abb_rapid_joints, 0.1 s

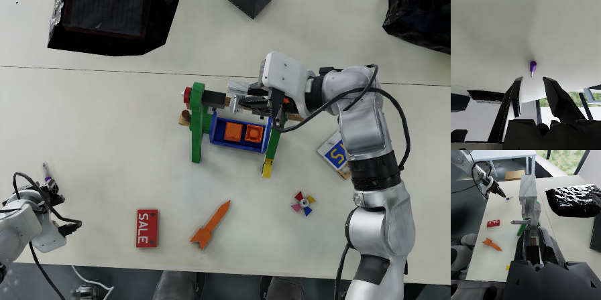R joints -90 -32 38 46 30 30 76, 380 14 220, 7 87 -49, 100 -8 0, 10. L joints -20 111 -50 -8 51 -17 -17, 229 368 46, 45 22 -87, -45 89 -1, 31. Camera 145 19 834, 24 2 -97, 10 -100 0
T_ROB_R: MoveAbsJ [-89.9,-31.6,37.7,45.9,29.8,29.8,76.1], vmax, fine, tool0;
T_ROB_R: g_MoveTo 9.7;
T_ROB_L: MoveAbsJ [-19.7,111.1,-49.8,-8.0,50.8,-16.8,-17.3], vmax, fine, tool0;
T_ROB_L: g_MoveTo 31.0;

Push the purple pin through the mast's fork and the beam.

T_ROB_R: MoveAbsJ [-89.7,-31.6,38.1,45.6,29.7,30.7,75.9], vmax, fine, tool0;
T_ROB_R: g_MoveTo 0.0;
T_ROB_L: MoveAbsJ [-20.2,105.0,-48.8,-3.2,54.0,-18.7,-19.2], vmax, fine, tool0;
T_ROB_L: g_MoveTo 30.2;
